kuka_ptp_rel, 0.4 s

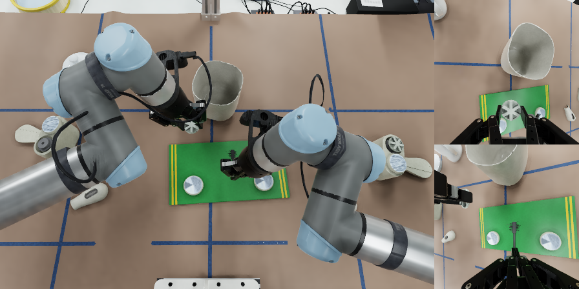R joints 27 -61 102 -72 113 77, 363 -69 105, -1 31 -95, -1 -95 -31, 4. L joints -38 -134 -87 -106 -122 -70, 488 40 140, 0 -28 -96, -1 -96 28, 43. Camera 189 -15 792, 35 -1 -94, -1 -100 1

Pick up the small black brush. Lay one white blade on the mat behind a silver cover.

R: PTP_REL {A1 -5.02, A2 2.15, A3 -2.10, A4 -8.62, A5 -6.26, A6 -0.75}
R: GRIP(0.2)
L: PTP_REL {A1 4.87, A2 -2.97, A3 6.13, A4 3.88, A5 6.62, A6 -0.37}
L: GRIP(3.5)
